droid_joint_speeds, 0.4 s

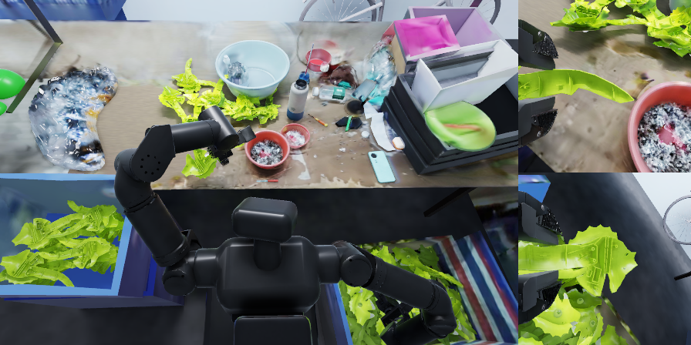R joints 54 -66 50 -87 -126 -66 41, 26 -523 -242, 80 -5 -60, -36 -84 -41, 36. L joints 31 160 43 -108 128 58 20, 483 172 131, 45 19 -87, -73 -48 -48, 36. Camera -143 39 1073, 49 -3 -87, -3 -100 2

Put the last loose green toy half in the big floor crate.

[-0.03, -0.01, 0.04, -0.07, -0.16, 0.13, -0.39, 0.89, 0.00, 0.00, 0.00, 0.00, 0.00, 0.00, 0.00, 0.89]
